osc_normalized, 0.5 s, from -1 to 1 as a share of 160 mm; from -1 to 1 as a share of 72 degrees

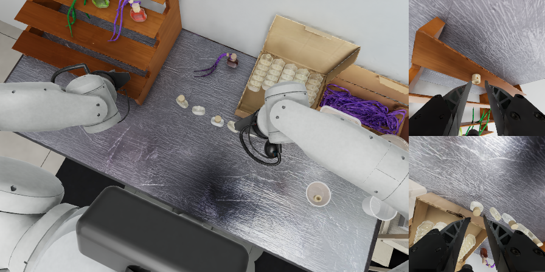R 355 -68 86, 15 8 -98, -50 87 0, 32. L 314 383 84, 45 46 -77, -71 71 0, 32. Camera 115 -17 823, 21 10 -97, 41 -91 0

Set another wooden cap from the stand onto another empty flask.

[0.000, 0.000, 0.000, 0.000, 0.000, 0.000, 0.20, 0.026, 0.025, -0.047, 0.000, 0.000, 0.000, 0.21]
